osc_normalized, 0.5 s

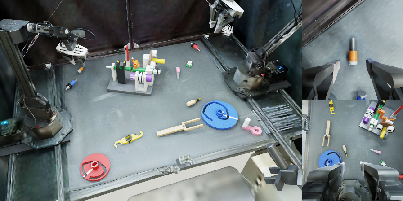R 16 -237 350, -1 38 -93, 100 1 0, 28. L 336 299 53, 21 -14 -97, -59 -81 0, 42. Camera -712 228 864, 64 -19 -74, -29 -96 0

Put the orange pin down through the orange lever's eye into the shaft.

[0.000, 0.000, 0.000, 0.000, 0.000, 0.000, 0.06, 0.014, -0.007, -0.113, 0.000, 0.000, 0.000, -0.37]
